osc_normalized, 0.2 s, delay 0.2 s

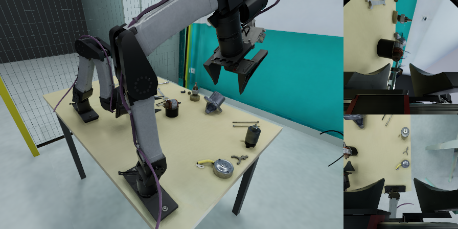R 274 -355 318, 48 -1 -88, 1 -100 2, 87. L 282 27 82, 99 -5 -11, 12 11 99, 57. Camera -177 -644 529, 53 66 -53, 78 -63 0

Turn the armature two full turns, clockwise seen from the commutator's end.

[0.000, 0.000, 0.000, 0.000, 0.000, 0.000, -0.99, 0.005, 0.000, -0.001, -0.001, 0.001, -0.007, -0.30]
